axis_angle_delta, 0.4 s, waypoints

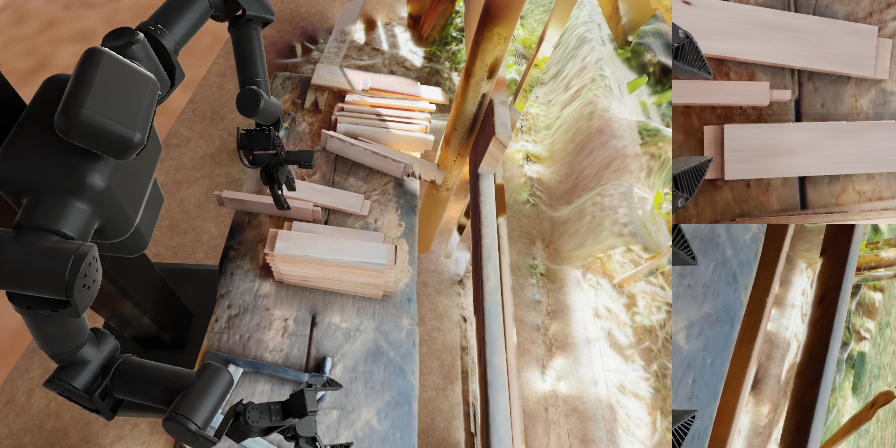R 485 -332 159, 80 20 -57, 27 -96 3, 108. L 265 244 126, 22 -2 -98, -7 -100 0, 66. Camera 461 -466 1156, -4 53 -85, 100 8 0

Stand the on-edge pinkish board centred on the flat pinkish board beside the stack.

left position: -9.7 3.6 0.3; rotation: 0.05 0.98 -0.21 2.4; gripper: 5.9
